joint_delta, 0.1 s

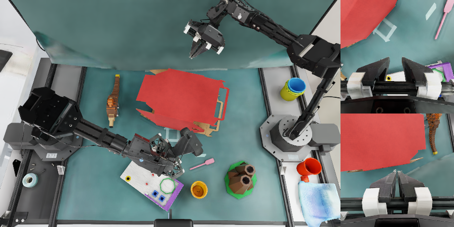R joints -47 13 -10 32 80 -124, 257 -79 227, -28 47 -84, 34 86 37, 0. L joints -22 25 -8 26 78 -61, -90 13 113, 42 -9 -90, -78 -55 -30, 24. Camera -304 -1 906, 42 1 -91, 0 -100 -1

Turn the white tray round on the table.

R495501490497499498500 L496456517462496603508
